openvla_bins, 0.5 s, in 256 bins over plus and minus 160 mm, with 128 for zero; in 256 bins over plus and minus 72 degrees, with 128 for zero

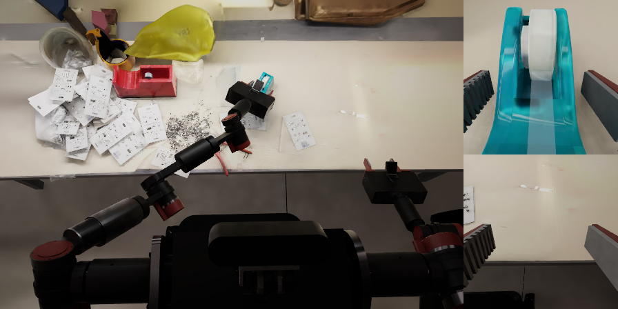R 445 27 1102, -1 -57 82, 100 1 2, 70. L 103 -231 1282, 37 -45 81, 88 46 -14, 69. Camera 1187, 0 -30 -95

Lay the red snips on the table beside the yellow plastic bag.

128 128 128 128 128 128 255 116 147 89 127 128 127 254
